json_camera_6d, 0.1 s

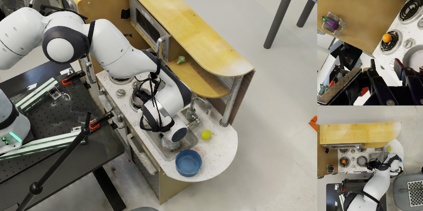R -82 -66 1360, -45 -49 75, 63 41 65, 38. Camera 1363, 0 -54 -84
{"arm": {"position": [-0.082, -0.066, 1.360], "rotation": [0.629, -0.767, -0.127, 0.634, 0.412, 0.654], "gripper": 0.038}}

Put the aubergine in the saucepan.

{"arm": {"position": [-0.127, -0.125, 1.341], "rotation": [0.471, -0.837, -0.279, 0.767, 0.232, 0.599], "gripper": 0.038}}
